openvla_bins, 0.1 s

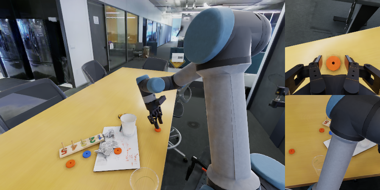R 98 173 831, 34 92 20, -49 36 -80, 48. Camera 555, 3 -91 -42

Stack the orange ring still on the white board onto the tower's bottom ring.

122 128 121 132 130 132 145
